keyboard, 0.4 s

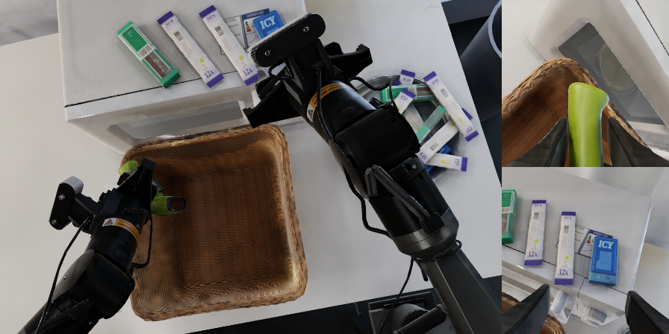R -2 519 246, -34 65 68, 88 -2 47, 63. L -241 633 114, -8 74 67, 52 -54 66, 31. Camera 889, -10 97 21, 100 10 0

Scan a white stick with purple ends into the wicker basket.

R> a24 f13 w16 k3 q1 l2 x3 L> x31
